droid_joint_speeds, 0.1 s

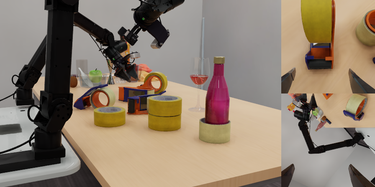R joints 13 93 94 -64 -65 71, 305 -75 302, -5 93 -37, -70 -30 -65, 87. L joints 19 125 99 -43 41 60, 500 364 77, 46 -52 -72, -74 -67 1, 85. Camera -103 -1048 288, 41 89 -18, 91 -42 0

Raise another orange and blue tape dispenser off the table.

[0.00, 0.00, 0.00, 0.00, 0.00, 0.00, 0.00, -0.17, -0.15, -0.04, -0.17, -0.17, 0.09, 0.02]
